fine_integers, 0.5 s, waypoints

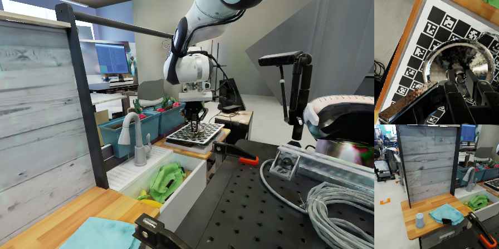R 598 -468 93, -2 -8 -100, 88 48 -5, 17. Camera 220 266 373, 47 -83 -31, -87 -50 0
59816,-46804,9281,15831,26819,-1190,1693

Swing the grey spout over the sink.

60001,-47052,8950,15949,26533,-1272,3213
